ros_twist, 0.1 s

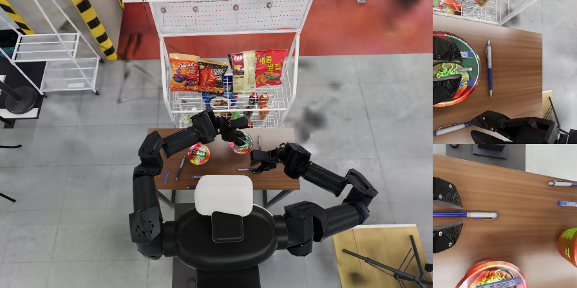R 332 -177 50, 1 44 -90, 100 -2 0, 22. L 465 -140 104, -6 -58 -81, -100 10 0, 16. Camera -11 23 1354, 35 -1 -94, -6 -100 -1

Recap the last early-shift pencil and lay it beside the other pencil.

right_twist: {linear: {x: -0.002, y: 0.017, z: -0.023}, angular: {x: 0.00, y: 0.00, z: 0.00}}
right_gripper: {position: 0.023}
left_twist: {linear: {x: 0.000, y: -0.008, z: -0.018}, angular: {x: 0.00, y: 0.00, z: 0.00}}
left_gripper: {position: 0.017}
